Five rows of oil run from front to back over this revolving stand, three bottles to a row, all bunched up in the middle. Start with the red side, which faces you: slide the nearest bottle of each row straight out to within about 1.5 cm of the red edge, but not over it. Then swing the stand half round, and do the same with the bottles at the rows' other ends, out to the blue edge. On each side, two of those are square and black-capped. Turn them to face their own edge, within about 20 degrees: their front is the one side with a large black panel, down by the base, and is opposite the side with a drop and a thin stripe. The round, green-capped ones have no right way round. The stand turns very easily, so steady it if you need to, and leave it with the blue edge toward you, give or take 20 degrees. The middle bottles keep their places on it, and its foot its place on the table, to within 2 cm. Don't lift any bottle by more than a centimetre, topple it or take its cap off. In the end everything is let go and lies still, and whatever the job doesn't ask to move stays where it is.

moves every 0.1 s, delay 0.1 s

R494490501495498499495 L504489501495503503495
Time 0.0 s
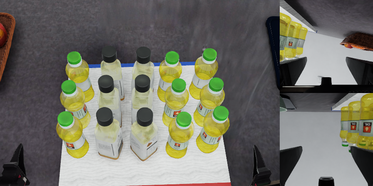C559 R567653314481518596402499480088 L431660314514529595403524507088

R488481502490495498495 L509478502490505506494
R482467505487494496491 L515461504488507508490
R477463505485494495494 L517456504487508509493
R473463506484495494491 L518456504486508510489
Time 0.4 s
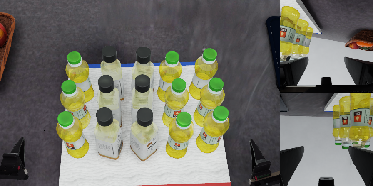C559 R560642315472533590404499471078 L436647315520543588403518513078

R473467506483496494494 L520460504485508510492
R469474507483496494491 L525467505485508510490
R465478507483495494494 L528472506485508510494
R464488507484495494491 L529482506486507509490
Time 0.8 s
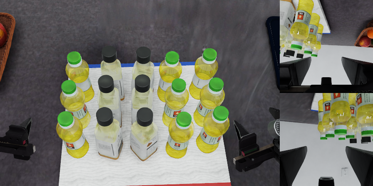C559 R544629318467555577408499461066 L448631318524563574403509524064

R466494507486496494494 L528490506488506508493
R473499505489498495500 L523496504491504507500
R474500506490498495493 L520498504492503506494
R475500506491498495493 L517499505493503505495
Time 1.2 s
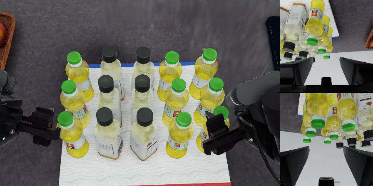C559 R534627319467566567410499457059 L457629320524572565405504530057

R476501506492497495500 L515500505494503504500
R482502504493498496500 L512499503496502503500
R486501504494499497495 L510500502496502503495
R488501503495499497495 L507500502497501503495
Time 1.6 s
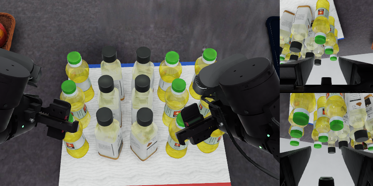C559 R525628321468574560412500453053 L463629322524577560406502534053

R490501502496499497500 L506501502497501503500
R492501502496499498500 L504500502498501502500
R493502502496499498500 L504501502498500502500
R493502502497499498500 L504500502498501502500
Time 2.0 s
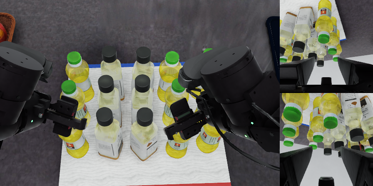C559 R522628322469577555412500452051 L465629322523579557407501536051

R492502501497499498500 L504501502
R493501502497499498500 L503500501498501501500
R496501501
R499502501
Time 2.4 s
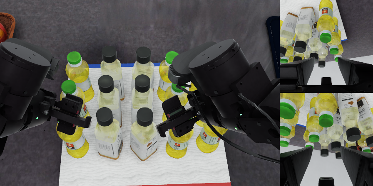C559 R519628322470579553413500450051 L466629323523580556407501537051

hold
hold
hold
hold
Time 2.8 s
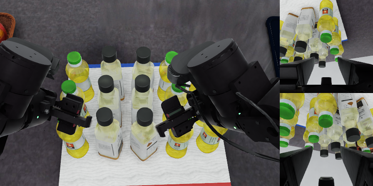C559 R519628322470580552413500450051 L466629322522580555407501537051

hold
hold
hold
R502515498 L500515499
R503530496 L500529497
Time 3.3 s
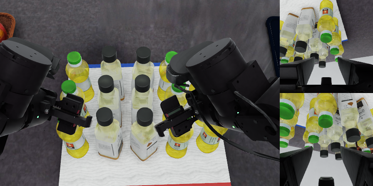C559 R519630322470580552413500450051 L466630322522580555407501537051

R502532496 L500531497
R500525500 L501524500
R498521502 L501522502
R498516502 L500517502
